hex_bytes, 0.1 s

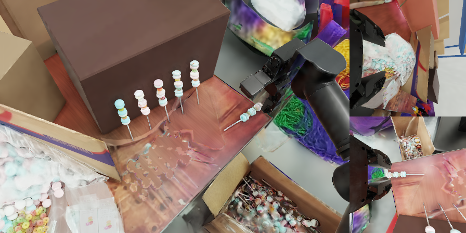R 315 784 480, 0 100 0, -58 0 81, 40. L -492 587 -63, 3 58 82, 100 0 -4, 82. Camera 853, 4 88 47, 100 -4 0

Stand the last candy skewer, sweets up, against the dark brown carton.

805800829800800800815800800800800800800000
